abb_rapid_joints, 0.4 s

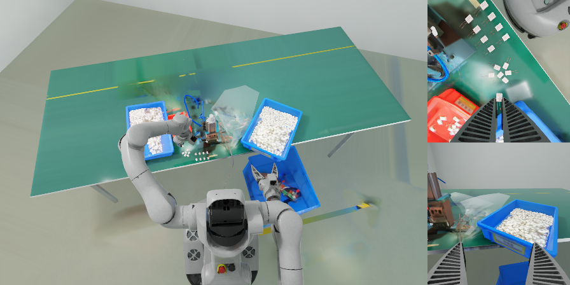R joints -129 2 8 -163 4 -16 6, 332 -256 172, 92 1 -38, 2 -100 2, 119. L joints -69 33 143 -102 -25 23 -51, 542 228 93, 14 15 -98, -86 51 -4, 9. Camera -187 48 1417, 48 -2 -87, -5 -100 -1
T_ROB_R: MoveAbsJ [-128.8,2.4,8.1,-162.9,4.0,-16.3,6.3], vmax, fine, tool0;
T_ROB_R: g_MoveTo 119.3;
T_ROB_L: MoveAbsJ [-69.1,32.7,142.9,-102.2,-24.5,23.4,-51.4], vmax, fine, tool0;
T_ROB_L: g_MoveTo 8.5;

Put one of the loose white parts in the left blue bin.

T_ROB_R: g_MoveTo 119.1;
T_ROB_L: MoveAbsJ [-76.5,44.7,149.9,-105.4,-21.5,20.4,-49.6], vmax, fine, tool0;
T_ROB_L: g_MoveTo 4.7;
